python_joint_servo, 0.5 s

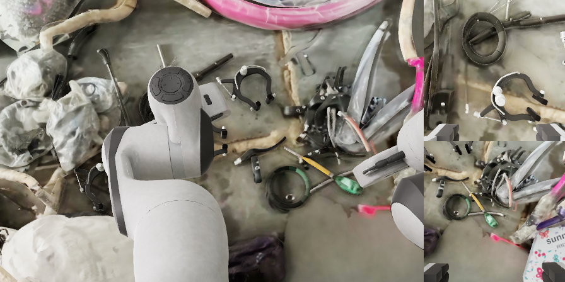R joints 0 -37 0 -159 -1 120 45, 326 -235 307, -2 -1 -100, 1 -100 1, 78. L joints -6 23 -9 -119 4 142 27, 568 85 149, 0 -2 -100, 2 -100 2, 64. Camera 284 145 1176, 23 -10 -97, -40 -92 0
right.servo_j([-0.003, -0.654, -0.005, -2.781, -0.016, 2.101, 0.780])
right.gripper.move(0.078)
left.servo_j([-0.101, 0.399, -0.149, -2.085, 0.068, 2.477, 0.476])
left.gripper.move(0.064)

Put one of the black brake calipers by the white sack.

left.servo_j([-0.123, 0.447, -0.137, -2.037, 0.093, 2.479, 0.441])
